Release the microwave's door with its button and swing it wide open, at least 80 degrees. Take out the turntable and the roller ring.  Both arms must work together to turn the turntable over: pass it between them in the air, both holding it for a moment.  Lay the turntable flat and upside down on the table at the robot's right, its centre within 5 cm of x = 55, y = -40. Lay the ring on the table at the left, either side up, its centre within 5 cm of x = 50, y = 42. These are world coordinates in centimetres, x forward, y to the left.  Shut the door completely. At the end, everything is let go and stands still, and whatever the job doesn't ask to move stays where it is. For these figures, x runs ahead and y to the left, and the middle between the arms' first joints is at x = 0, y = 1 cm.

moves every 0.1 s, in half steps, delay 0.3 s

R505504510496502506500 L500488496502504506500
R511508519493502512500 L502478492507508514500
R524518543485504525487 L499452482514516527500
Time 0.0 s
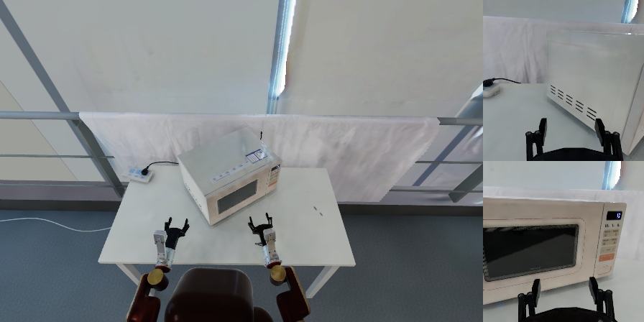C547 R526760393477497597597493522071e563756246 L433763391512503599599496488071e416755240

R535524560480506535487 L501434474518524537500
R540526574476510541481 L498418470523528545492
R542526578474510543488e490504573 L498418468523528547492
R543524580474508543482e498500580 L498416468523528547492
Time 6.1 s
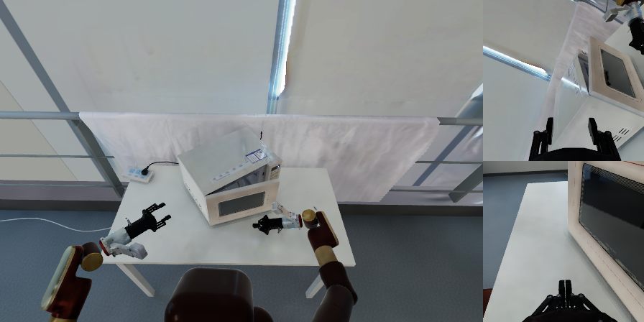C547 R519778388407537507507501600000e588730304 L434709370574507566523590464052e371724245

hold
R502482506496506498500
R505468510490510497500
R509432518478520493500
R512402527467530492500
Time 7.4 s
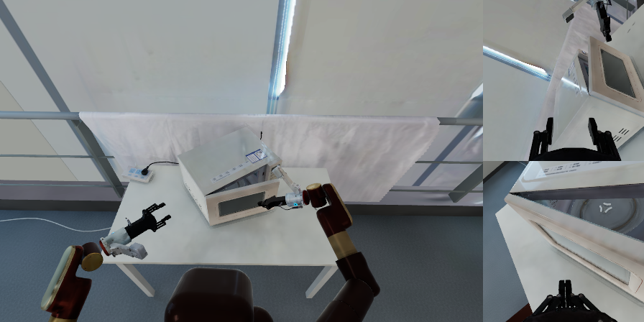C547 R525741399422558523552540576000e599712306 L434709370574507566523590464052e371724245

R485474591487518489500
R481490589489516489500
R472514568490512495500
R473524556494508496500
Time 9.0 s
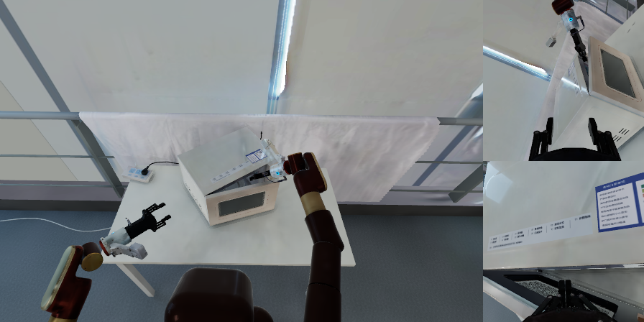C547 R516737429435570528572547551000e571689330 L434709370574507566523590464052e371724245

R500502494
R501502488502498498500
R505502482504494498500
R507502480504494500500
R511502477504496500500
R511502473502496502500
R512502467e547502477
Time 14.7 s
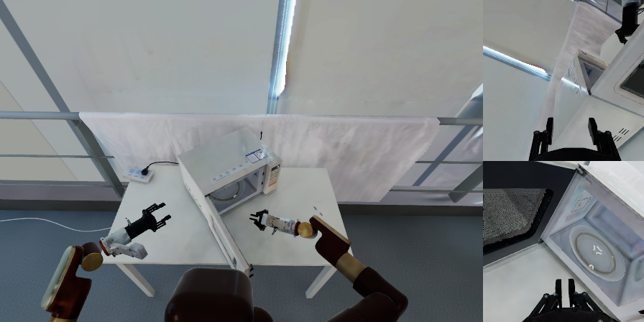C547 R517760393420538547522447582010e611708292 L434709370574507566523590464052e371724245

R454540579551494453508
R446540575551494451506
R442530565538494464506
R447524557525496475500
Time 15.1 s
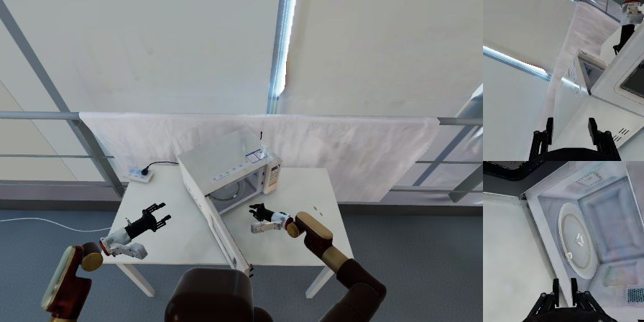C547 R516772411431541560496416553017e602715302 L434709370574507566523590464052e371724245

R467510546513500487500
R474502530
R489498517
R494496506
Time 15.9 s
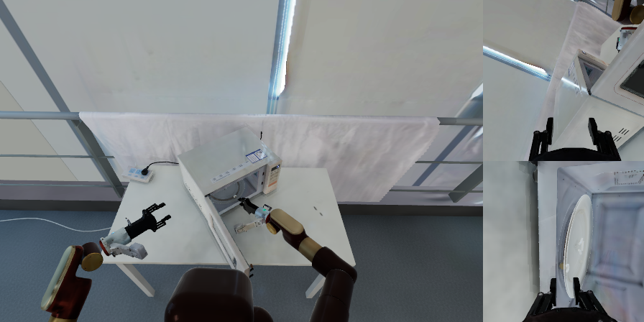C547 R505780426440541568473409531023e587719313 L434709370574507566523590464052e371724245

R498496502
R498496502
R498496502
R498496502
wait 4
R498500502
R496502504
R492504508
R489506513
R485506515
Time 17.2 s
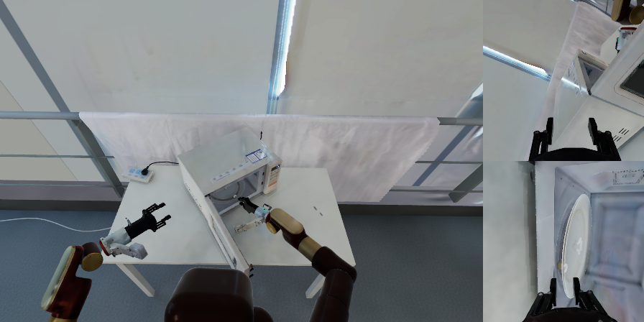C547 R504779427440541569473409531023e586719314 L434709370574507566523590464052e371724245

R485506515
R485504515
R487502515
R487502513
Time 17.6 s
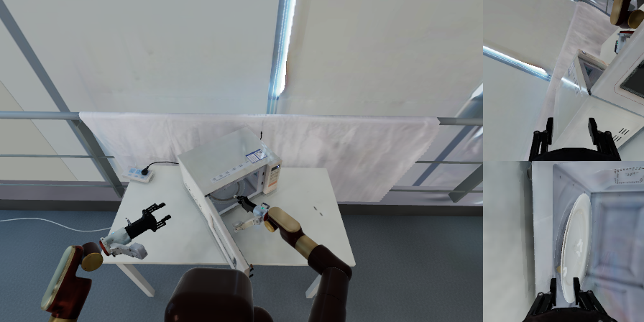C547 R502780429440541569473409531023e583719316 L434709370574507566523590464052e371724245

R487502513
R489504513
R489504513
R492504508500500500492
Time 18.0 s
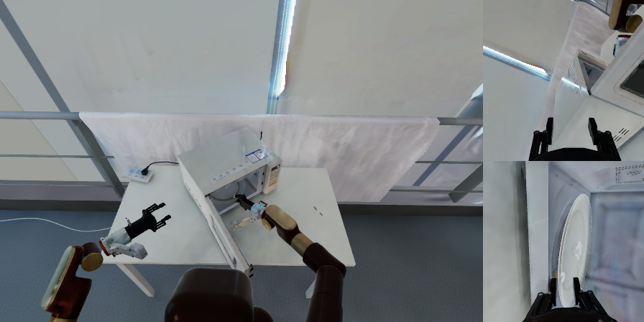C547 R500781432440541569473409531023e578720318 L434709370574507566523590464052e371724245

R494502504500500500492
R498498500500500500486
R498496498500500500490
R500496498500500500487
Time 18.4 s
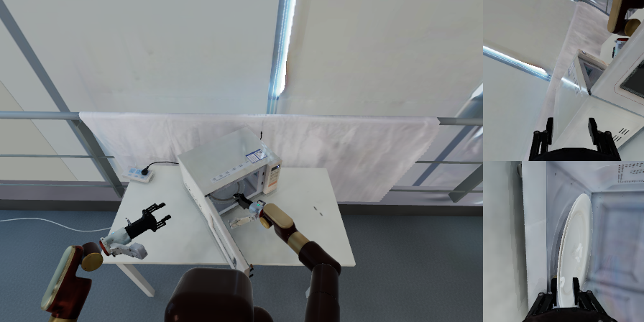C547 R498782434440541569473409531020e575720319 L434709370574507566523590464052e371724245

R502498500500500500493
hold
hold
hold
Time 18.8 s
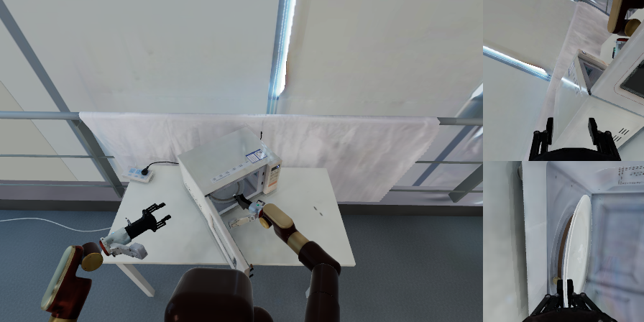C547 R497782434440541568473409531005e575720319 L434709370574507566523590464052e371724245

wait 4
R504496500504500504496
R506494496506500508496
R509496487511500511496
R507488484517500515496
R511492477517500517496
R515498473515500515496
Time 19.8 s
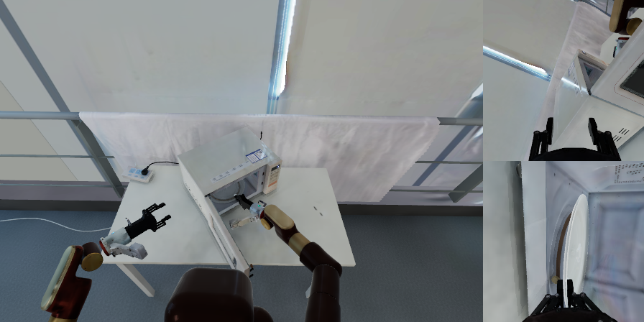C547 R499781433439537570475407528005e576721318 L434709370574507566523590464052e371724245

R516504471513500513495
R514502471513500513495
R511504475509500510514
R509508481506502508500
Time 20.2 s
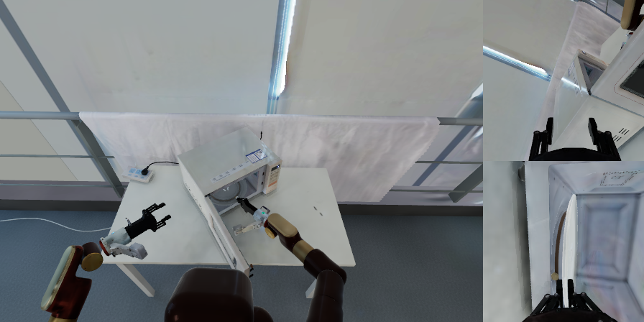C547 R502780429435523573484403517006e580724314 L434709370574507566523590464052e371724245

R503508490504502504510
R502512494
R498508500500500500509
R494508502500500502509
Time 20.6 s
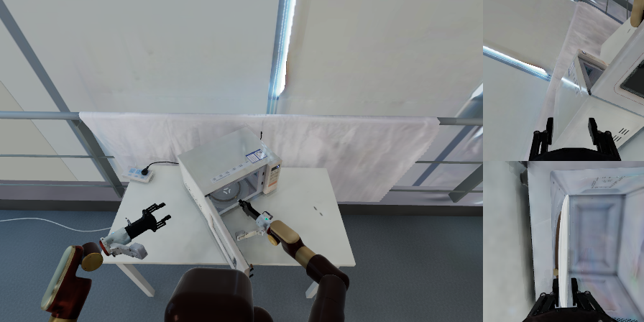C547 R504781425435514574490401511018e582727311 L434709370574507566523590464052e371724245

R488506505498498500506
R484506507
R488500509500500502490
R490500503502500502490
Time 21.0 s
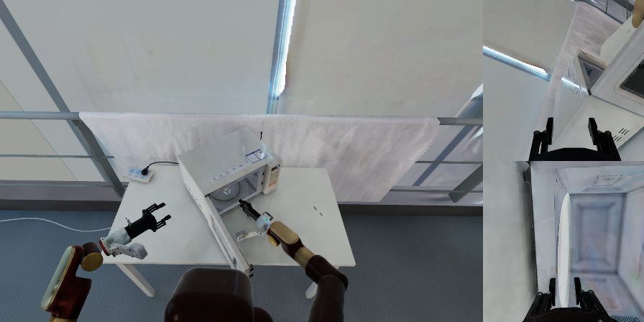C547 R504782425435514574491401510026e581728311 L434709370574507566523590464052e371724245

R494500500502500502483
R496498498502500502489
R494500496500500502487
R494500496500500502492
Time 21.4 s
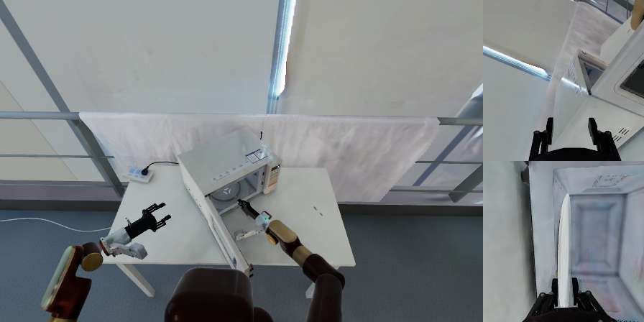C547 R503781427435513574491401510016e579728312 L434709370574507566523590464052e371724245

R496496498500500502492
R496496500500500502493
R496496500
R496496500
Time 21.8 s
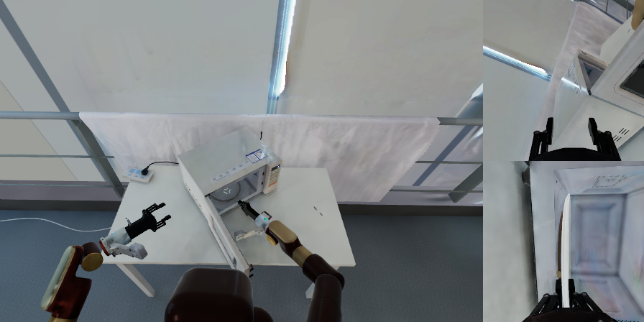C547 R503782426435513574491401510008e578728312 L434709370574507566523590464052e371724245

R496496500
R496496500
R496496500
R496496500
R496496500
R496496500
R496496500
R496496500
R498496500
R500496500
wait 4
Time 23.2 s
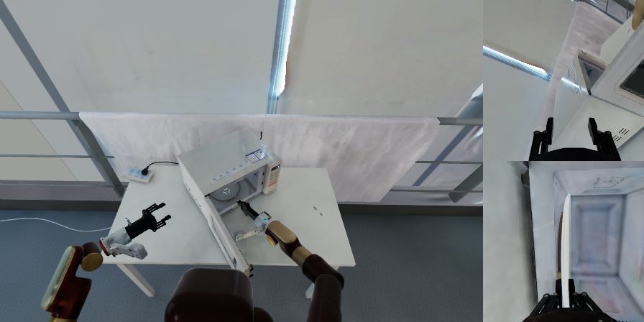C547 R502782426434513574492401510008e578728312 L434709370574507566523590464052e371724245

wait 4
R502494500
R502488498
R506476494504500502493
R509464489
R521460475504500502493
R530462460502498502493
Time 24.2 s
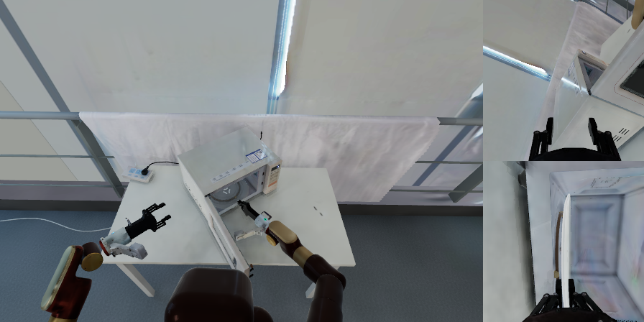C547 R503780426434512575492401509008e580728311 L434709370574507566523590464052e371724245

R547468441
R558474427500498500493
R565478416500496500493
R565478414
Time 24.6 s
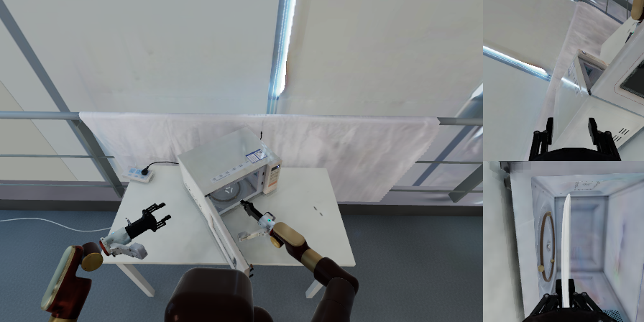C547 R507772420434509574494400507008e590724306 L434709370574507566523590464052e371724245

R565478412 L502500498
R565480410498496498493 L504500498502502500500
R565474414498494498493 L514498491506506502500
R564470418498494498493 L519500487508510504500
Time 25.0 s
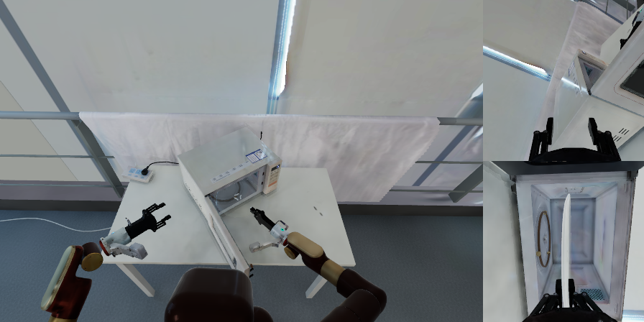C547 R520766404433508573495400506008e606718294 L434709370574507566523590464052e371724245

R562452428500492498493 L527500478510516505500
R558438435500490498493 L533500474510520505500
R557414449500488500493 L540500470514524507500
R556392463502486500493 L546500467517526509500
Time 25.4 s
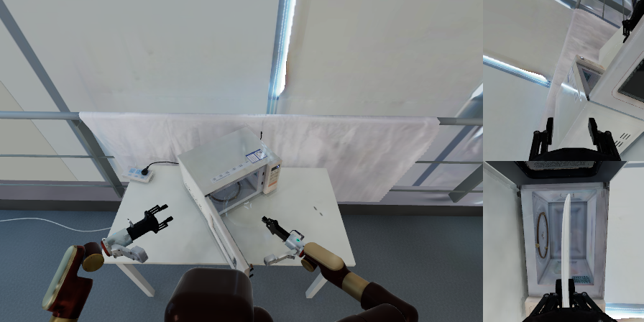C547 R532759388430509571494400506008e617707281 L438709368578506562519592467052e371724246

R555378473502482498493 L548500465517526509500
R555374477502482498493 L550498465517526509500
R534382470504480500493 L548500463517528509500
R516394461504476500493 L548500463517528509500
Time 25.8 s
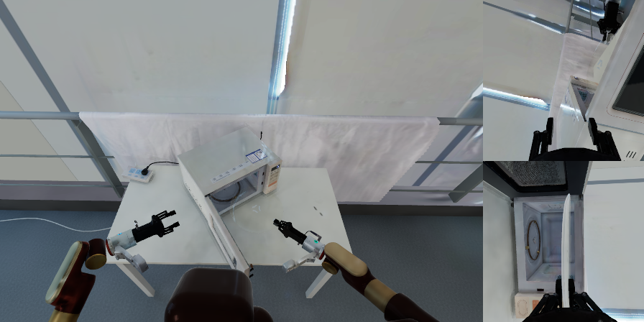C547 R543743377423509563494400507008e623693269 L446709361588505548509596474052e369723249

R481420443502468498493 L546500467514526507500
R462434434502466500493 L546500467514528505500
R433458420502460500493 L542504468512528505500
R415472411502456500493 L540506470512526503500
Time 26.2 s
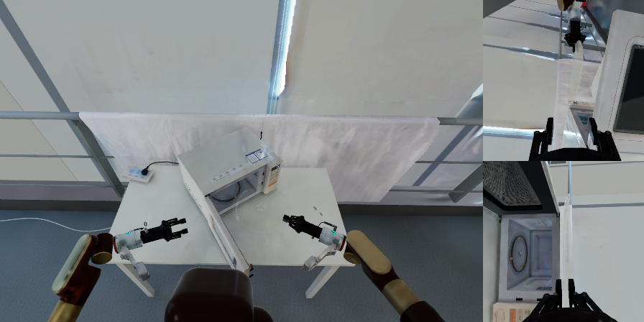C547 R547721368413509548492400505008e624686261 L456709353595506530498599485052e368722255

R407480417500458500493 L538508472510526503500
R410482427500462502493 L537508474508526504500
R423488452500472502493 L525504483506518502500
R432494470500478502493 L517502489504512500500
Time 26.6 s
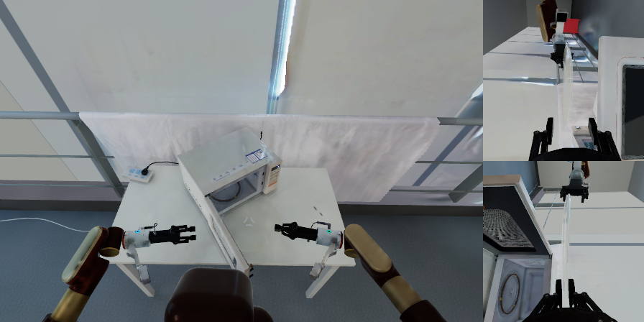C547 R533714352403510522491400502008e624686262 L465710346599508512493600495052e368722264

R455496486500486502493 L510500495502506500500
R469496492498490502493e493526524 L504498500
R486496499e497518512
R496500498
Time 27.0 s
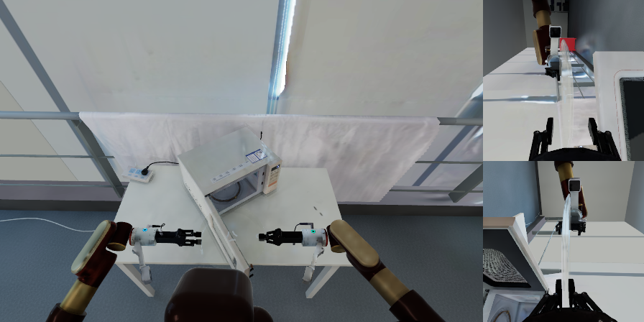C547 R519712343401509503491400500008e623690269 L470712342600509500491600500052e369723270

R500504498
hold
hold
L500500500500500500460
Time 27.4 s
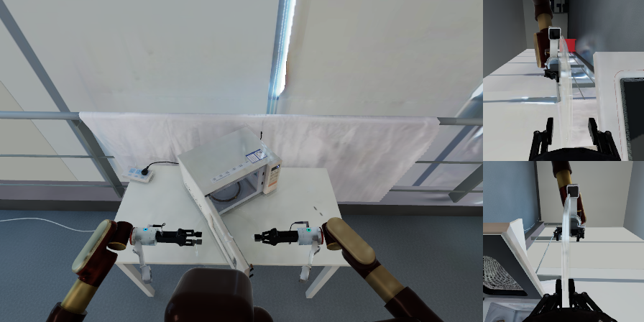C547 R516711342400509500491400500008e622692271 L470712342600509500491600500052e369724270

L500500500500500500460
L500500500500500500460
L500500500500500500479
L500500500500500500492
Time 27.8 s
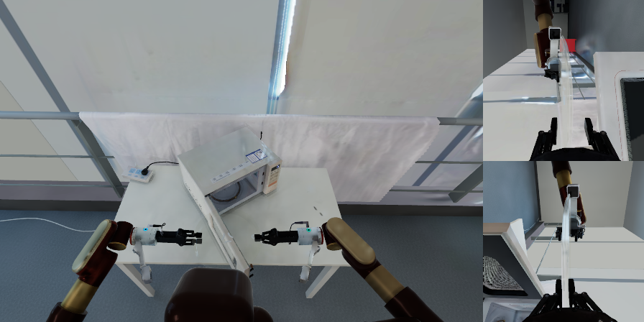C547 R516711342400509500491400500008e622692271 L470711342600509500491600500030e369724270

L500498500500500500492
L500498500500500500492
hold
hold
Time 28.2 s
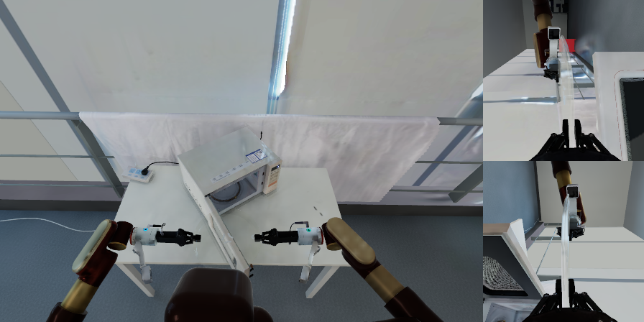C547 R516712342400509500491400500009e622693271 L470712342600509500491600500009e369724270

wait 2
R500502500500500500528
R500502500500500500528
R500508500502498496522
R502510500502500496506 L500496498
R502510502 L500496500
R502512502 L500496500
R502512502 L500494500
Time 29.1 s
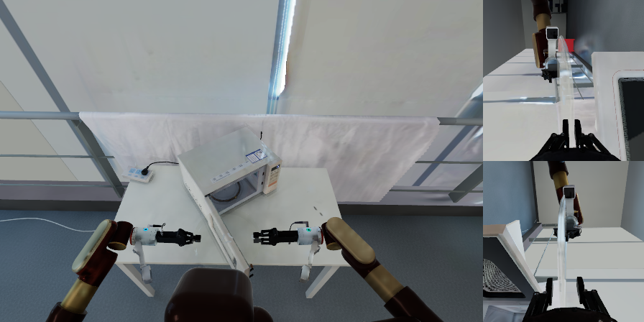C547 R516710342400507500493400501035e622693272 L470712342600510500490600500008e369723270

R496512500 L500496500
R490508501500500498500 L500496500
R488508501 L500496500
R488508501500500500500 L500496500
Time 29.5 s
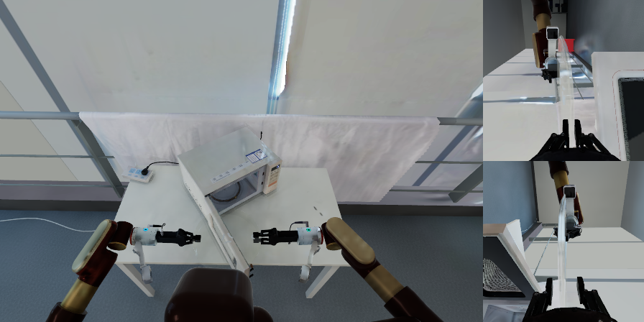C547 R515711342400507500493400500035e622693272 L470712342600510500490600500008e369723270

R494508498 L500496500
R498510498 L500496500
R500510500 L502496500
R500508500
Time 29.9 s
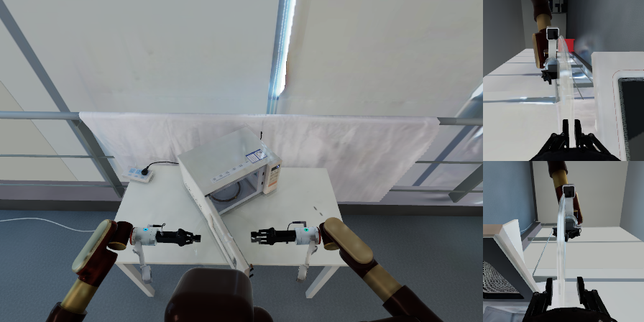C547 R514710342400506500494400500035e622693273 L470712342600510500490600500008e369723270

R500508500
R500508500
R500508500
R500508500
R500506500
R500504500
hold
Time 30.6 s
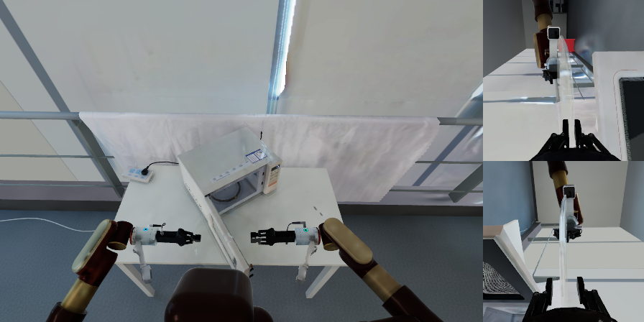C547 R513711342400506500494400500035e622694273 L470712343600510500490600500008e369723270

hold
hold
R502502500500500500465
R502502500500500500465
R500500502500500500477
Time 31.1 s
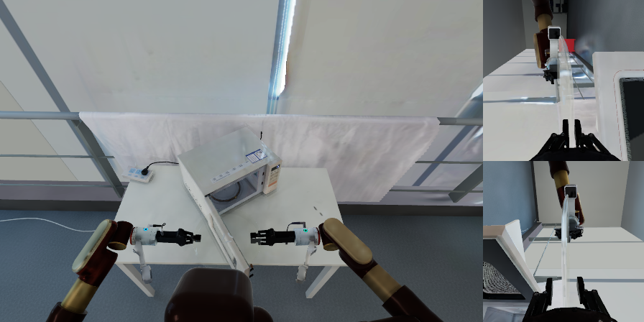C547 R513711342400507500493400500035e622694273 L470712342600509500491600500008e369723270

R500498502500500500492
R500498502500500502492
R500496500500500502492
R500496500
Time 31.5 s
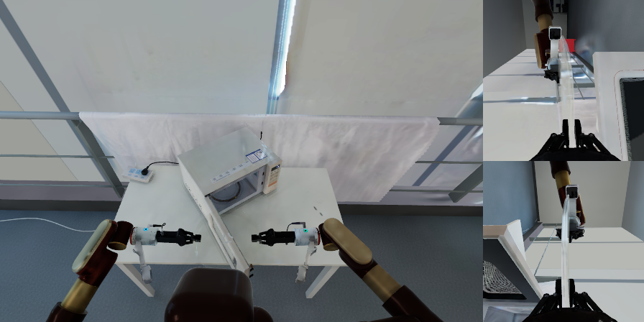C547 R513712342400508500492400500009e622694273 L470712342600509500491600500009e369723271

R500496502
R500496502
R500496500
R500496500
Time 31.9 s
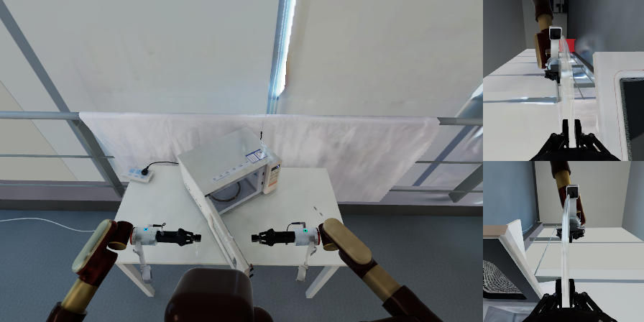C547 R513712342400508500492400500009e622694273 L470712342600509500491600500009e369723271

R500496502
R500496502
R500496500
R500496500
R500496500
R500496502
R500496500
R500496500
R500496500
R500496500
R500496502
R500496502
R500496500
R500496500
R500496502
R500496502
R500496500
R500496500
R500496502
R500496502
R500492500492500500492 L498496500492500498492
R500488500484500501492 L498492500484500499492
R502480500472500500492 L500486498472500502491
R502474502462500500492 L500482498460500502491
R502470502450500501492 L500476498448502503491
R502466502440500499492 L500474498440502503491
R502464502436500500492 L502474498438502503491
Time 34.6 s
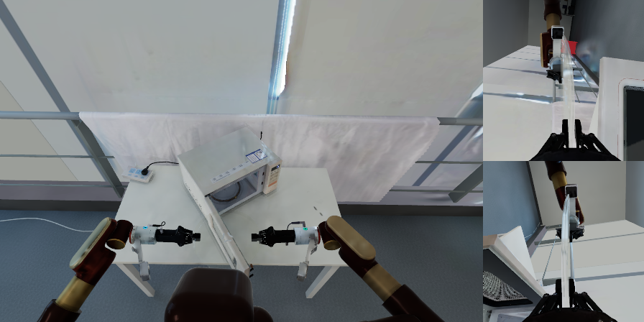C547 R513710342400507499493402517009e622693273 L470709342600507499493598483009e366717271

R502466502436498500492 L502476498436502504491
R502470502438498499493 L500480496436502504491
R500470502438500499493 L500480496438502503491
R500474502438500499493 L500484496438502501491
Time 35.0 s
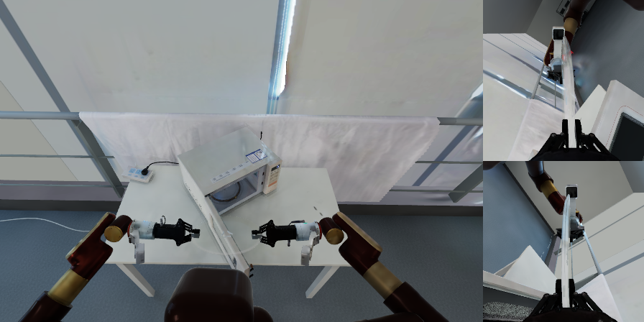C547 R513704342400505496493419559009e622690274 L470702343600506495492581442010e363707274

R502478500438500499493 L500486496438502501491
R500484500438500499493 L500490496436502502491
R500486502438500499493 L500492496436502502491
R500492502438500499493 L500498494436502502491
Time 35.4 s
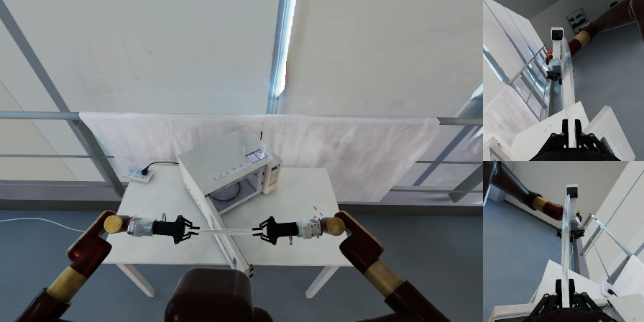C547 R513699342400503493492456589009e622689275 L470698343600503492492545411009e362706275

R500496502438500499493 L500500494438502501491
R500502502438500499493 L500506494438502501491
R500506502438500499493 L500508494436502502491
R500512502436500500493 L500514496436502502491
